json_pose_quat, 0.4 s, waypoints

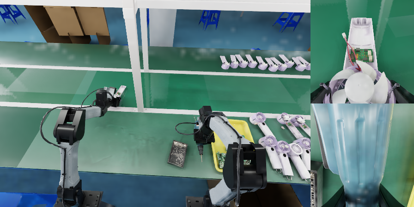R 292 -293 65, -2 0 -100, -5 -100 0, 31. L 617 261 38, 85 -17 -50, -19 -98 2, 63. Camera -57 -54 832, 63 2 -78, 5 -100 1
{"right": {"position": [0.292, -0.293, 0.065], "rotation": [0.001, -1.000, 0.026, 0.009], "gripper": 0.031}, "left": {"position": [0.617, 0.261, 0.038], "rotation": [0.055, 0.863, -0.077, 0.497], "gripper": 0.063}}

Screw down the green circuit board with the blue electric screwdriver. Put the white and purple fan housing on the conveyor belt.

{"right": {"rotation": [0.001, -1.000, 0.027, 0.008], "gripper": 0.000}, "left": {"position": [0.628, 0.262, 0.060], "rotation": [0.049, 0.842, -0.076, 0.533], "gripper": 0.032}}
